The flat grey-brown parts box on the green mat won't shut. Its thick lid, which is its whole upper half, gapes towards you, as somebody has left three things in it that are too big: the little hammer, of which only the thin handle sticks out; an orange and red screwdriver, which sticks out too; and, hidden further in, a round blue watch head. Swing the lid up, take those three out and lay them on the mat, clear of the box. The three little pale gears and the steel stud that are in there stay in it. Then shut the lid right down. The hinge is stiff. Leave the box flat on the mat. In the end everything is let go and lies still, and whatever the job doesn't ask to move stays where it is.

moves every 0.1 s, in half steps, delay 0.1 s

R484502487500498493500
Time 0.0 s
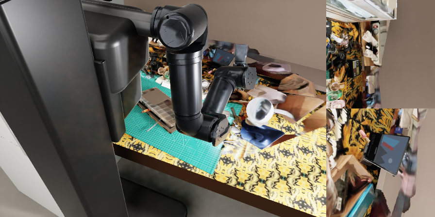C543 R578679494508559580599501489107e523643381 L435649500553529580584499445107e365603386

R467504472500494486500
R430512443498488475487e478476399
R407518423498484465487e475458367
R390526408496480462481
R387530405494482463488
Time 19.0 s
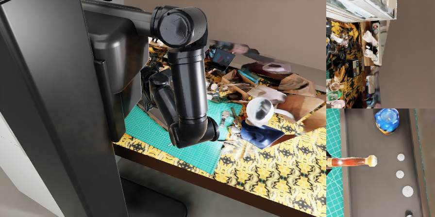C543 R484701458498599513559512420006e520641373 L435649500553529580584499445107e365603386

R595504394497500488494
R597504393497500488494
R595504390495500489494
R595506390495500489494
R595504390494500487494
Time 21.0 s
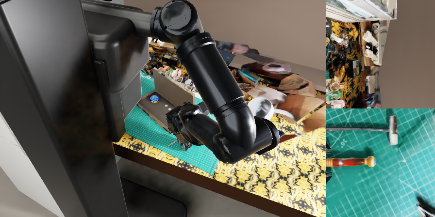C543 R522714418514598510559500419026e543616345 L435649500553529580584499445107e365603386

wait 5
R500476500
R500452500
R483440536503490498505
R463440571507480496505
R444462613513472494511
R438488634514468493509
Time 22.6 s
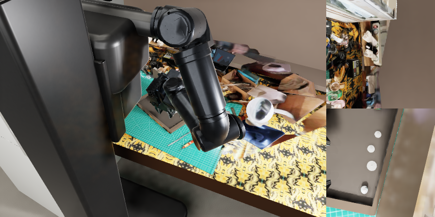C543 R501703458515595527586501449048e534638372 L435649500553529580584499445107e365603386

R442496631513468494508
R450496609511474495509
R461496589508480494505e473512578
R474498558507486496505e482506551
R481496537504492499500
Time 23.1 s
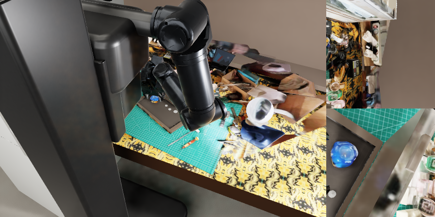C543 R488704484512592538595500470060e527644395 L435649500553529580584499445107e365603386

R493500514
R497500507
hold
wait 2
R500522507
R504544517
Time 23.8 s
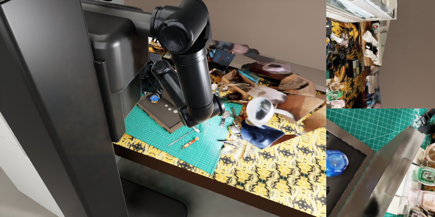C543 R487705488510591539596501473062e526645400 L435649500553529580584499445107e365603386

R507544517
R506534515
R503522512
R503514508
R502506503502500499467e512496511
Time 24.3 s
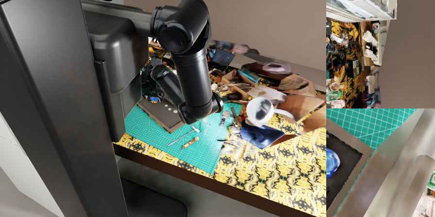C543 R488713491511592539596500473062e526644402 L435649500553529580584499445107e365603386

R501502502502500499467e513496508
R504500499499500498476
R503500501499502498486
R503500501500500500486
R503500501500500500486
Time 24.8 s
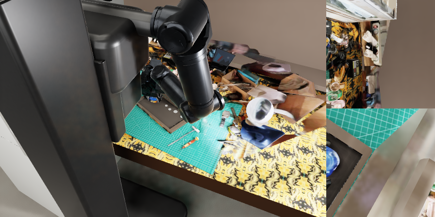C543 R487713491511591539596500473045e527644404 L435649500553529580584499445107e365603386

R503480501
R503460501
R502448503
R504450502
R503470501
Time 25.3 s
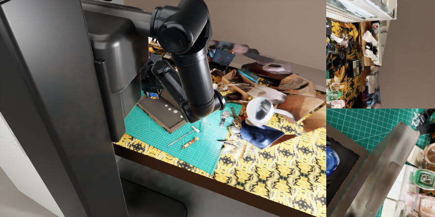C543 R487705491511592539596500473045e528644404 L435649500553529580584499445107e365603386

R503490501
hold
hold
hold
hold
hold
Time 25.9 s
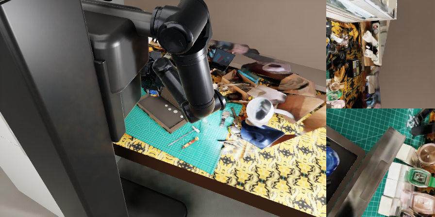C543 R488703491511591539596500473045e529644403 L435649500553529580584499445107e365603386

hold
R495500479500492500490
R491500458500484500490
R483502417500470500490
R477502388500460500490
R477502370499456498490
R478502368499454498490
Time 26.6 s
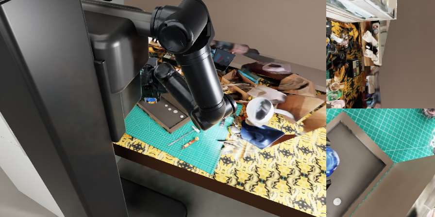C543 R484702474502591541600500495045e537641393 L435649500553529580584499445107e365603386

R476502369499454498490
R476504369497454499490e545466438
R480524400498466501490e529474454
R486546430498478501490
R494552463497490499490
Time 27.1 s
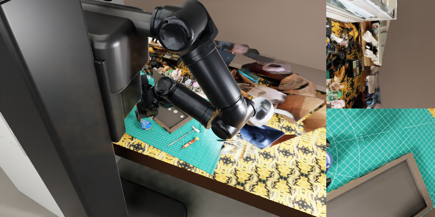C543 R479705447488591540595500530037e548634380 L435649500553529580584499445107e365603386

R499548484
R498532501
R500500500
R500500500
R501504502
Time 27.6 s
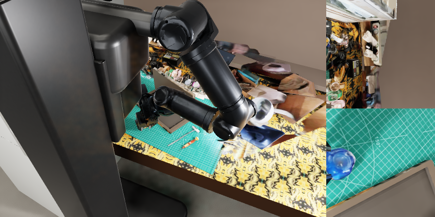C543 R479712444487591538595500532031e548634379 L435649500553529580584499445107e365603386

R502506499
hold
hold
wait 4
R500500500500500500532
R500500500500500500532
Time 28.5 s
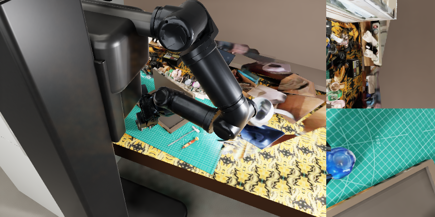C543 R479713444487591538595500532035e549634379 L435649500553529580584499445107e365603386

R500500500500500500523
R498500501500500500507
hold
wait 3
R496504512488500496500
R492508524477500491500
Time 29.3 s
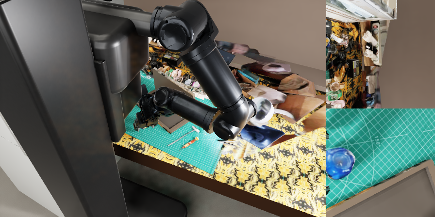C543 R479713443487592536595500533062e547635381 L435649500553529580584499445107e365603386

R488504547477502491500
R488504547477502491500
R494502533488502496500
R496502519
R501506502
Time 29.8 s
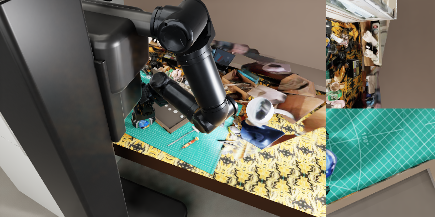C543 R477715450493598520595500532062e536642392 L435649500553529580584499445107e365603386

R501504502500500500468
R500502500500500500468
R500500500500500500476
R500500500500500500485
R500500500500500500485
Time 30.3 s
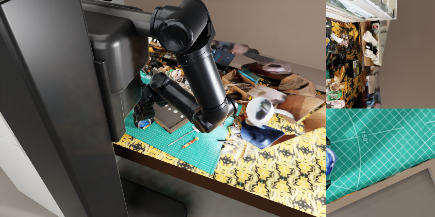C543 R477715450493598520595500532046e536642392 L435649500553529580584499445107e365603386

R500500500500500500485
R500476500
R500452500
R498464504
R497488502
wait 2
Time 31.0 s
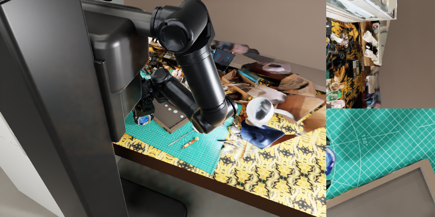C543 R477710450493598520595500532046e536642391 L435649500553529580584499445107e365603386

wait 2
R502506492
R505510482
R506520474
R506526469
R504522478
R502518489
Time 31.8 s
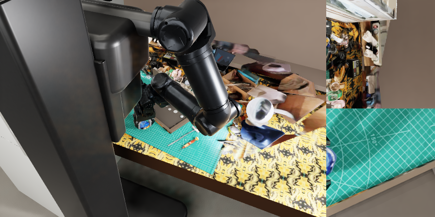C543 R478713446493598520595500532046e538641388 L435649500553529580584499445107e365603386

R501512497
R502508499
R501504502500500500518
R501502502500500500518
R501500502500500500515
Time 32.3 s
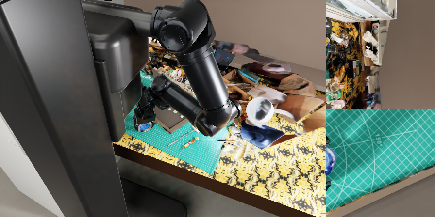C543 R478715445493598519595500532053e538640388 L435649500553529580584499445107e365603386

hold
hold
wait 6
R500478500
R500456500
R527426496507496500500
